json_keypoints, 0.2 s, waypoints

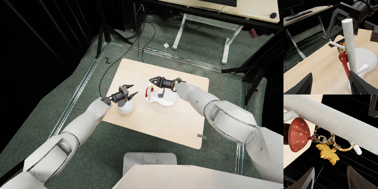R 643 4 193, 37 88 -31, -22 40 89, 48. L 567 125 214, 54 -82 -19, -84 -50 -21, 53. Base. Camera 164 61 1058, 40 2 -92, 1 -100 -1
{"right": {"points": [598.3, -100.9, 229.8, 649.8, -9.3, 162.8, 635.2, 18.0, 223.1]}, "left": {"points": [502.5, 223.4, 237.1, 536.5, 106.7, 206.3, 597.7, 143.2, 221.8]}, "base": [0.0, 0.0, 0.000]}

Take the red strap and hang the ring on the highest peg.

{"right": {"points": [598.8, -105.5, 238.1, 650.3, -13.5, 171.0, 634.4, 14.2, 232.8]}, "left": {"points": [502.5, 223.3, 237.0, 536.0, 106.3, 206.2, 598.3, 143.5, 222.1]}}
